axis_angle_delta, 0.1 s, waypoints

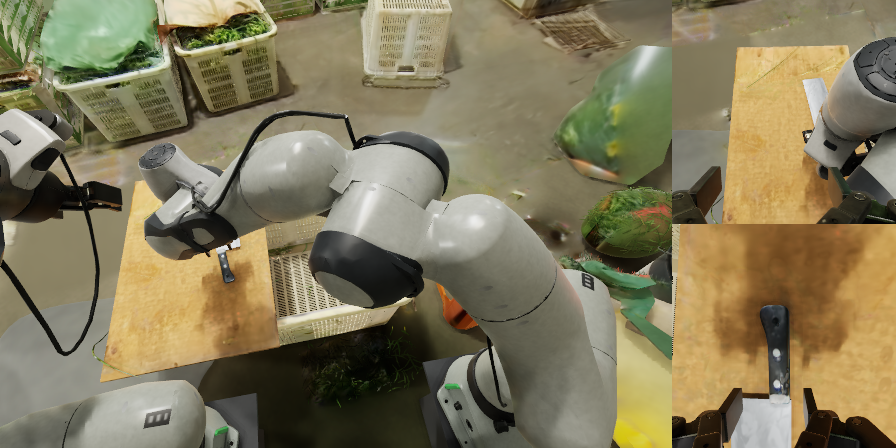R 433 253 410, -1 -1 -100, -21 98 -1, 53. L 345 366 742, 45 0 -89, 1 -100 0, 88. Camera -48 19 1205, 54 -9 -84, -17 -99 0

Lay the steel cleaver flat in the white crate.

right position: 0.3 0.2 -3.2; rotation: 0.83 -0.41 -0.38 0.6; gripper: 5.2
